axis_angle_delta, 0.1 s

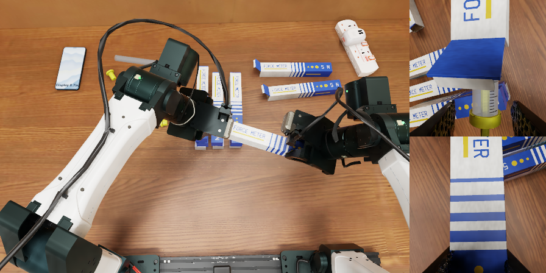R 249 -166 192, 17 49 -85, 94 -34 0, 32. L 315 24 196, 10 -45 -89, -91 32 -26, 43. Camera 68 26 801, 34 0 -94, -3 -100 -1

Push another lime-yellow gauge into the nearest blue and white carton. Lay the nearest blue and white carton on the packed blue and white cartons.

right gripper: 3.0
left position: 0.0 0.5 -0.7; rotation: -0.81 0.56 -0.18 8.3; gripper: 4.2
